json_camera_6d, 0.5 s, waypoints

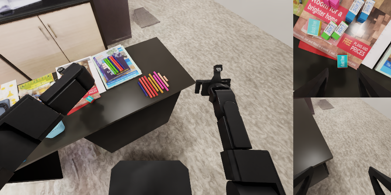R 302 -78 642, 10 -46 88, 99 -2 -13, 99. L -300 -27 626, -21 34 91, 54 -74 40, 49. Base. Camera 615, 0 -50 -87
{"right": {"position": [0.302, -0.078, 0.642], "rotation": [-0.079, -0.889, -0.452, 0.992, -0.024, -0.128], "gripper": 0.099}, "left": {"position": [-0.300, -0.027, 0.626], "rotation": [-0.812, -0.583, 0.028, 0.542, -0.737, 0.404], "gripper": 0.049}, "base": [0.000, 0.000, 0.000]}

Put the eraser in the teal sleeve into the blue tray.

{"right": {"position": [0.302, -0.078, 0.642], "rotation": [-0.079, -0.889, -0.452, 0.992, -0.024, -0.128], "gripper": 0.099}, "left": {"position": [-0.304, -0.014, 0.646], "rotation": [-0.813, -0.582, 0.018, 0.537, -0.737, 0.411], "gripper": 0.050}, "base": [0.000, 0.000, 0.000]}
